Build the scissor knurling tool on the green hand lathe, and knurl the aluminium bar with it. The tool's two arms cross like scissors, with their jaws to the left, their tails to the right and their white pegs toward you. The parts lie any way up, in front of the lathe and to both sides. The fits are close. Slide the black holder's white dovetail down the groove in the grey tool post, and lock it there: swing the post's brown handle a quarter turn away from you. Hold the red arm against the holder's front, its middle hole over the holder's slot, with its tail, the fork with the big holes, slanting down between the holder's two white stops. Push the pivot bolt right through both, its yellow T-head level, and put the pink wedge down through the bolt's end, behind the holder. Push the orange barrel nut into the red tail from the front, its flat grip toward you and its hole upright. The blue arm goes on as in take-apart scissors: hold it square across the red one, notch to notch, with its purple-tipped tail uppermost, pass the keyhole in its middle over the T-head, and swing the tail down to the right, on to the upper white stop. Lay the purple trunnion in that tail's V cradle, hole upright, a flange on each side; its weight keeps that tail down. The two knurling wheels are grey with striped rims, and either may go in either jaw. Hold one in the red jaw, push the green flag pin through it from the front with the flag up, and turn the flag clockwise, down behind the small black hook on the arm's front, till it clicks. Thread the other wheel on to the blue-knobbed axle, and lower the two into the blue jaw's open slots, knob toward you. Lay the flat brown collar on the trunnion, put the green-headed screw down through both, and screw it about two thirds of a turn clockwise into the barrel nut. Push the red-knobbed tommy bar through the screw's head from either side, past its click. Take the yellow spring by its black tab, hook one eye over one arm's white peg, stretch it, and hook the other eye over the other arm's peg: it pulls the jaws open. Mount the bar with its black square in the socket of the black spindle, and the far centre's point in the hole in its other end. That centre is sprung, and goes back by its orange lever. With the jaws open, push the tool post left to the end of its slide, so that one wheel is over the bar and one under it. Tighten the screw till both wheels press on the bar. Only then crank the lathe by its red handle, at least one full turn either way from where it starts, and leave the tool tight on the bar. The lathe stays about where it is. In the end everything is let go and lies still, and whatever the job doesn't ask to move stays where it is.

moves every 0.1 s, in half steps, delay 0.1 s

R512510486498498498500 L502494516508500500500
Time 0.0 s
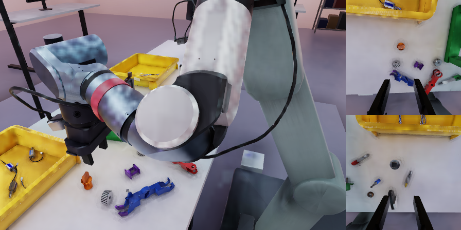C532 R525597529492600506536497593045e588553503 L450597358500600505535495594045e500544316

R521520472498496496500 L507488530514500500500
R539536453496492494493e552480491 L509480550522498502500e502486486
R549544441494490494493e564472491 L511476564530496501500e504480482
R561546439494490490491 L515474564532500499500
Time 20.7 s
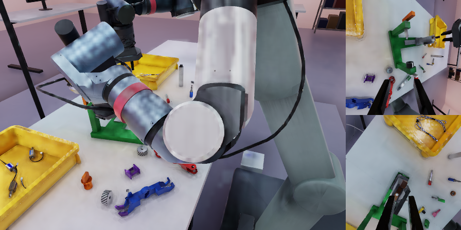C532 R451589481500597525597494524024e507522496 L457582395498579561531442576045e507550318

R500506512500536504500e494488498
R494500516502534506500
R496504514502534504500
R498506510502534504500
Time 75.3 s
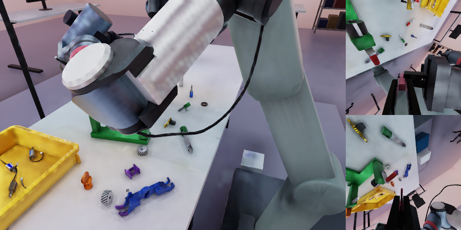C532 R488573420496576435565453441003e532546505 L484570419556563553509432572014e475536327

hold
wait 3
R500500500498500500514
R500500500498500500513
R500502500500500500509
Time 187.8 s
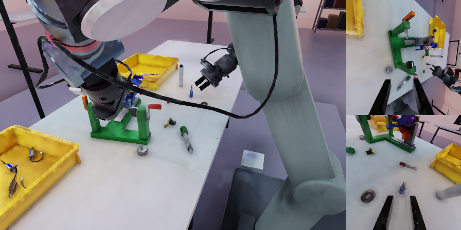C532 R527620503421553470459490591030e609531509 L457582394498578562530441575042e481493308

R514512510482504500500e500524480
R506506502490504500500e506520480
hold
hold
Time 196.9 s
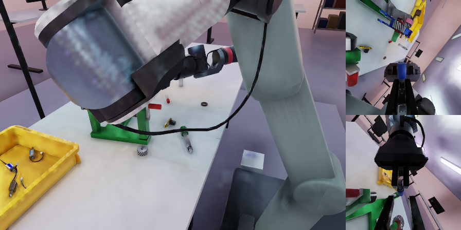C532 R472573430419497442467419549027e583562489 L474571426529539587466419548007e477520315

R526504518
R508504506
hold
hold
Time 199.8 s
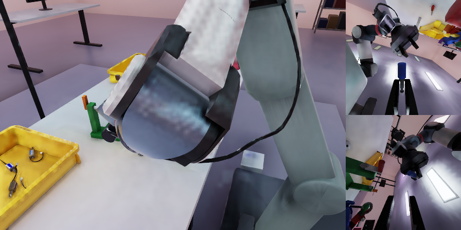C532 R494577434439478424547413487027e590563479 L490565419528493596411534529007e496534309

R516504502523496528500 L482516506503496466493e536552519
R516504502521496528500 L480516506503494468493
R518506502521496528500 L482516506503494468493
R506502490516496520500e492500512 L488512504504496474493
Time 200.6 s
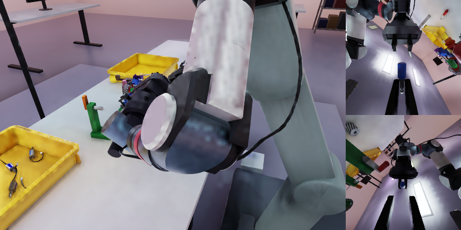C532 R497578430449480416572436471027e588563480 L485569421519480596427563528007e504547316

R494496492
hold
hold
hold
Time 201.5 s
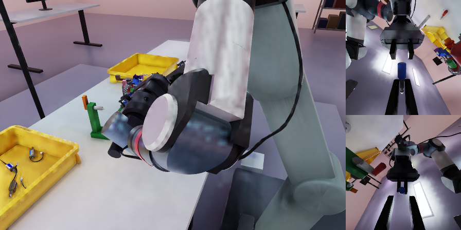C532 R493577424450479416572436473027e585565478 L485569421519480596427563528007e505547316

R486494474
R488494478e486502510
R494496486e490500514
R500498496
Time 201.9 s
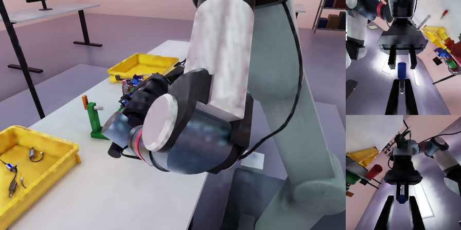C532 R490576419449479416572436473027e582565478 L485569421519480596427563528007e505547316

R500498500500500500472
R500500500498500500472
R500500500498500500484
R500500500500500500485
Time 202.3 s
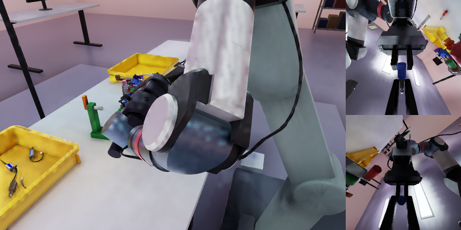C532 R490576419450479416572436473016e582565478 L485569421519480596428563528007e505547316

R500500500500500500485
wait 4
L500500500500500500514
L500500500500500500513
L500500500500500500509
hold
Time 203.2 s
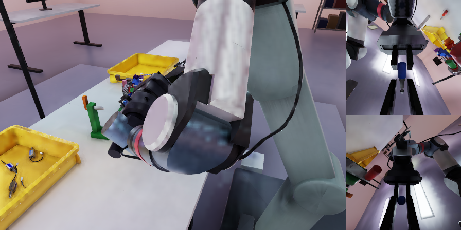C532 R490576419450479416572436473015e582565478 L485569421519480596428563528019e505547316

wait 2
L496504478
L491510456
L487514446
L487512448e522498492
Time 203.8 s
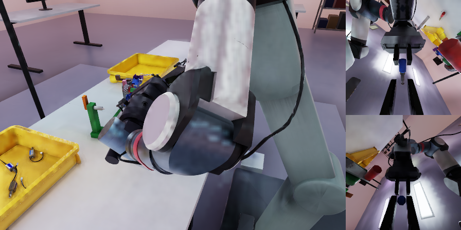C532 R490576419450479416572436473015e582565478 L484570415520480596428563528019e505546314

L493508470e522506498
L498504494
hold
hold
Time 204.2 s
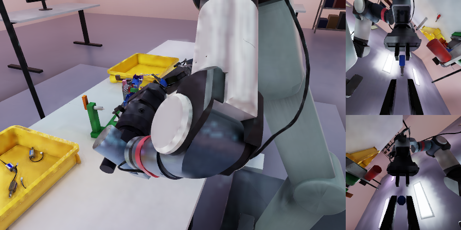C532 R490576419450479416572436473015e582565479 L483571410519480596428563528019e508545314

hold
R496502512508500502490 L498508498496502504500
R494506524514500506490 L496516496490504508500
R491512540522502508490 L494524494482506514500
R491516550528502509490 L492530492476510520500
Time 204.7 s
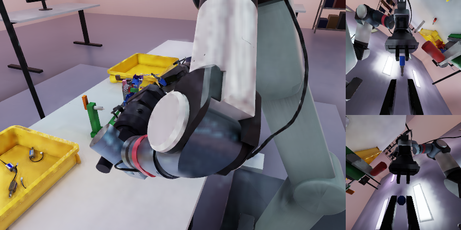C532 R489576422450483415573440469015e582565482 L482574410522486597425561526019e506544313

R487518558532504509490 L492532490474512522505
R487518560534504509490 L492534490472512523505
R487518560534504509490 L492534490472512523505
R487518560534504511490 L490532490474510522500
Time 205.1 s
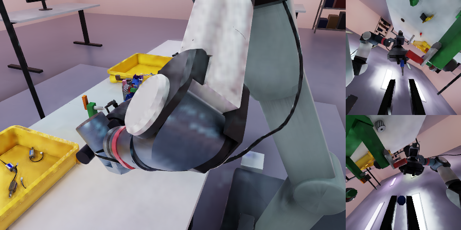C532 R487580434448500414576454454015e582562490 L481581408530509595418553521024e500538311

R487518560534502511490 L492532490474510522500
R487518562534502509490 L492534490474512522500
R487516558532504509490 L490534490474512522505
R489514554530504509490 L490532490472512523505
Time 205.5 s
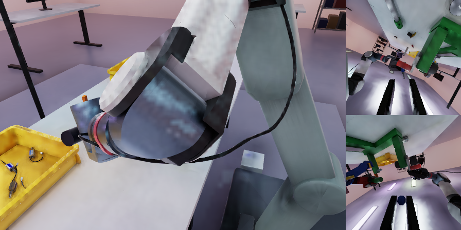C532 R484584447446517418578473443015e582558498 L479588406534532588411543518027e493532310

R491512542524502508490 L492532490472512523500
R493508532518502506490 L490532490474512522500e476478504
R496504516508500504490 L490532490474512522500e476482506
R500502506 L490532492474512524500
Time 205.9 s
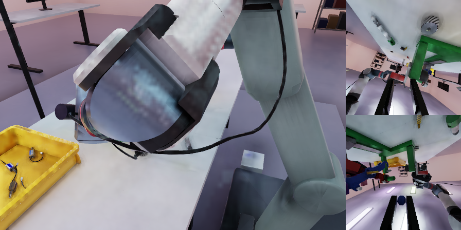C532 R483586455444526422578486439015e582556502 L477596403534555577407532518030e487527310

L490532490474512522506
L490530490474512522506
L490530490474512524505
L490530492476512522500
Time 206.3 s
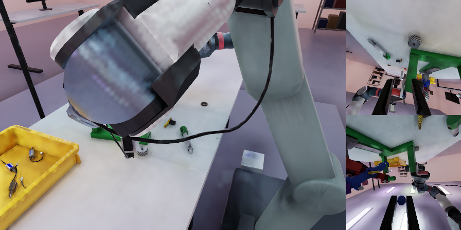C532 R483586455444526422578486439016e582556503 L474603401528574561404520521036e481523313

L490530492476512522500
L492530492474514522500
L492530494474514522505
L492530494476512522505
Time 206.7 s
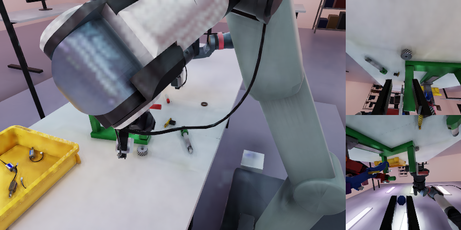C532 R483586455444526422578486439016e582556503 L472610398519589543404508526039e477523317

L494530494476512520500
L494528494476512518500
L494520500484508514500
L498516500488506510500
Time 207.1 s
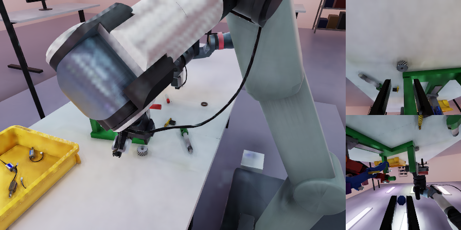C532 R483586455444526422578486439016e582556503 L470616397508596525406499533042e475528322

L500508498494504506500
hold
hold
hold
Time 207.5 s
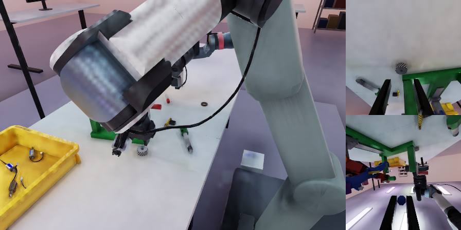C532 R483586455444526422578486439016e582556503 L470618397504598522406496535042e474531324

hold
L502516504502500496500
L506532510504500494500
L508544512504498494500
L510546512504498492500
L508538510502500494500
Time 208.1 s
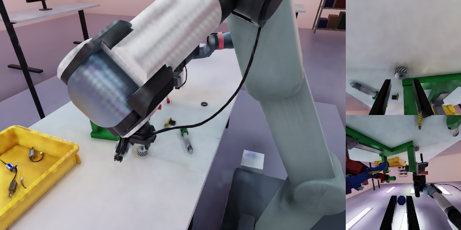C532 R483586455444526422578486439016e582556503 L470624399508597524406499535042e475534326

L506530508
L504516506
L502506502
hold
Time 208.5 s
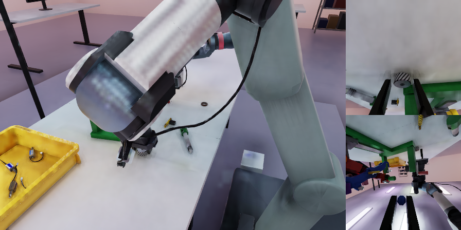C532 R483586455444526422578486439016e582556503 L471629400509596525406500535042e476537328

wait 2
L502504502
L502506502
L502506502
hold
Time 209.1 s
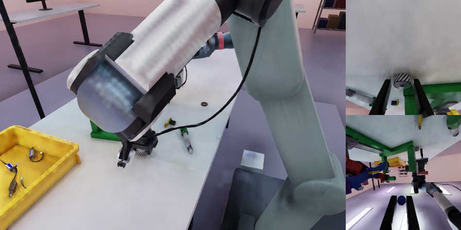C532 R483586455444526422578486439016e582556503 L471630400509596525406500535042e476538328

hold
hold
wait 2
L500500500500500500460
L500500500500500500460
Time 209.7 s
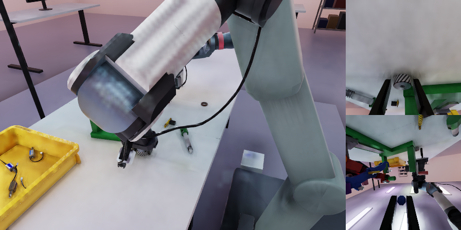C532 R483586455444526422578486439016e582556503 L472630400510596525406500535039e476538328

L500500500500500500465
L500500500500500500465
L500500500500500500465
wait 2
L500484500
L500468500
L496460500
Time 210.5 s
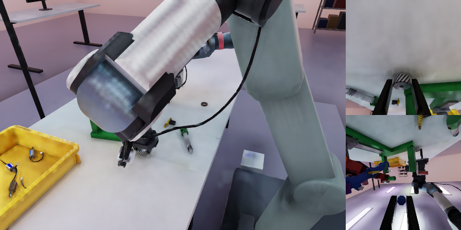C532 R483586455444526422578486439016e582556503 L472628400510596525406501535035e476537328

L496460500
L496476500
L496492500
hold
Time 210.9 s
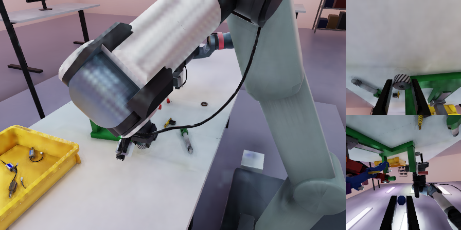C532 R483586455444526422578486439016e582556503 L472623400510596525406500535035e475534326

hold
L496484502502494494490
L492472504504490490490
L486456506508486484490
L484444508510480480490
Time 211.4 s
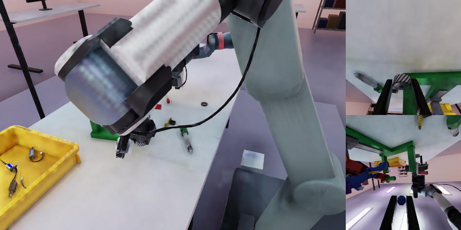C532 R483586455444526422578486439016e582556503 L471619401515595527405506530035e474532325

L476440508510478478490
L480438508510478476490
L478436508510476476490
L480436508510478476490
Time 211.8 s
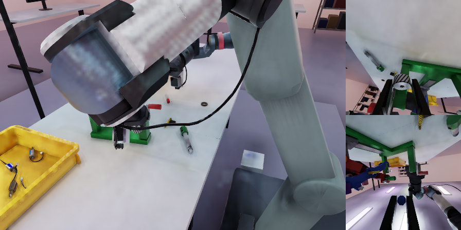C532 R483586455444526422578486439016e582556503 L468606403527589538404522515035e473526323

L480438508510478476490
L480438508510478476490
L488450522510478476490
L497460538510476476490e504518506
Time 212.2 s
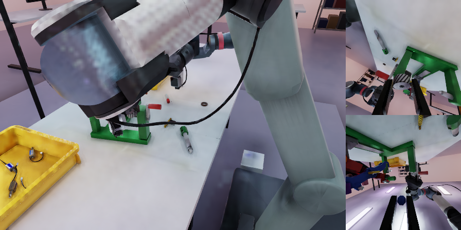C532 R483586455444526422578486439016e582556503 L465593405535580549408540502035e473522321

L505468554512478476490e502530514
L509472560512478474490
L509472562512478474490
L507470564512478476490
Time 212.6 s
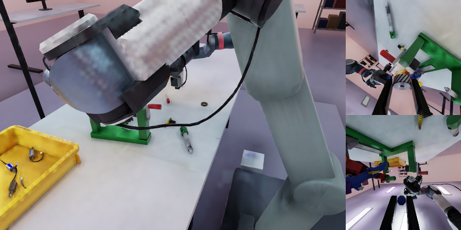C532 R483586455444526422578486439016e582556503 L466586416540568561418557490035e473527323

L507472564512478476490
L507472562512478476490
L509472562512478474490
L509470562512478474490
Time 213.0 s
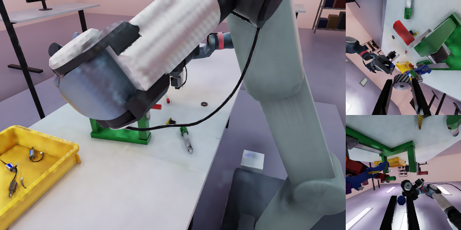C532 R483586455444526422578486439016e582556503 L468580429540555573433572483035e473532327

L507472558510480476490
L509474556510482478490
L517492546508488486490
L523506536504496494490
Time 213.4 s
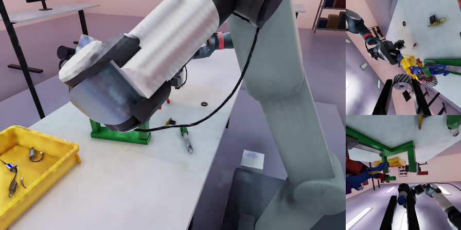C532 R483586455444526422578486439016e582556503 L469575441537544582448583479035e473536331

L514508518
L506500508e506512506
Le506508502
hold
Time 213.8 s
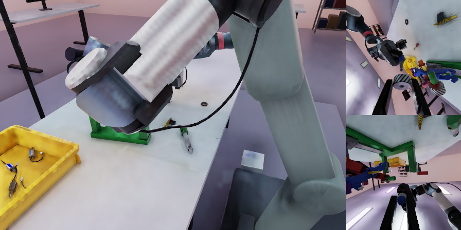C532 R483586455444526422578486439016e582556503 L471576444537542583450584479035e474539333

hold
hold
L506504506
L512506512498500502490
L514506512
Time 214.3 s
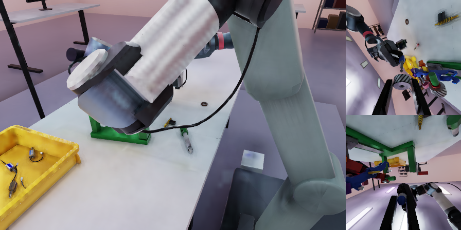C532 R483586455444526422578486439016e582556503 L472577445537543583450584479035e474540333

L510504512
L506504508
L502502504
hold
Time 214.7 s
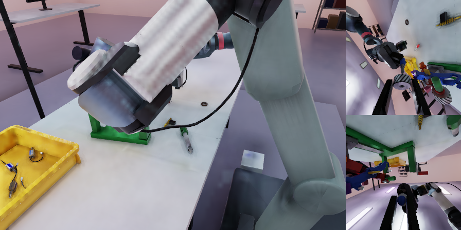C532 R483586455444526422578486439016e582556503 L474577447537543582449584479035e474540334

hold
L500502500500498502490
L500504500
L502504500
L502504502
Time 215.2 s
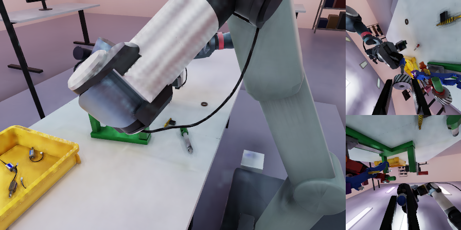C532 R483586455444526422578486439016e582556503 L474578447536543583449583479035e474540334

L502504504
L502502504
L502502504
hold
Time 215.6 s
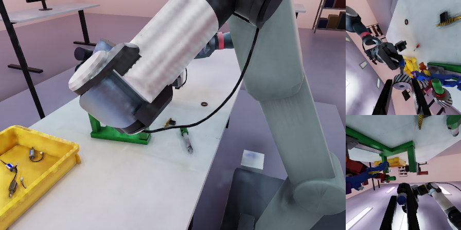C532 R483586455444526422578486439016e582556503 L475578447536543583449583478035e474541335

L502502504
L502502504
L502502504
L504504504
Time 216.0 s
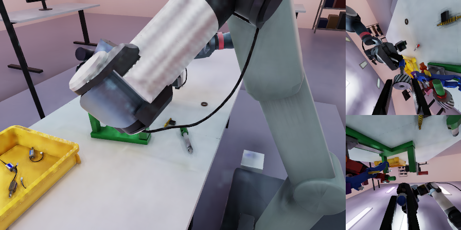C532 R483586455444526422578486439016e582556503 L475579448536543583449583479035e474541335

L504504504
L504502502
L502502502
L504504502
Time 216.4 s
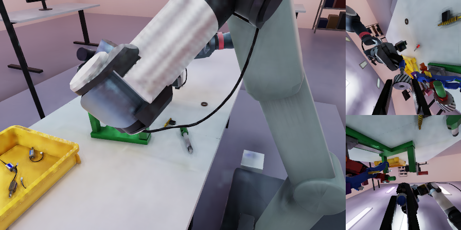C532 R483586455444526422578486439016e582556503 L475579448536543583449583478035e474541336

L504504504
L504504504
L504504504
L502504502
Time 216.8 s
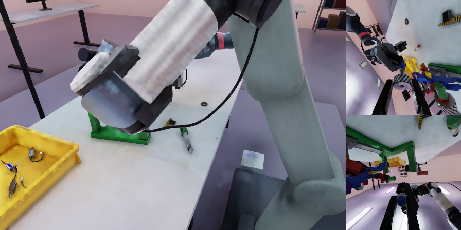C532 R483586455444526422578486439016e582556503 L476580449536543583449583479035e474542336

L502502502
L504504502
L504504502
L504504504
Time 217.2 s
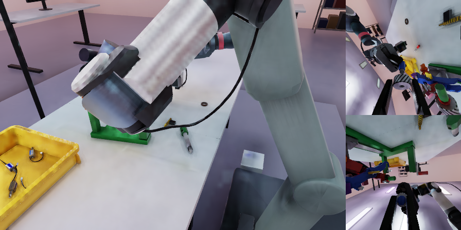C532 R483586455444526422578486439016e582556503 L476580450536543583449583479035e474542336

L504504504
L504504502
L504502502
L504504502
